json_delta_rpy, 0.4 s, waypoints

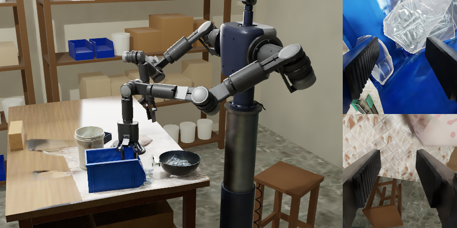R 403 -229 154, -15 -1 -99, 18 -98 -2, 38. L 603 85 81, 0 1 -100, 86 -51 0, 49. Camera 973 1687 908, -31 -89 -34, -94 33 0

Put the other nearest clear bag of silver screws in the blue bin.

{"right": {"position": {"x": 0.1, "y": 0.1, "z": 0.0}, "rotation": {"roll": 0.0, "pitch": -0.1, "yaw": 0.0}, "grip": 0.53}, "left": {"position": {"x": -1.4, "y": 5.6, "z": 17.7}, "rotation": {"roll": 0.0, "pitch": -0.1, "yaw": 0.0}, "grip": 1.00}}
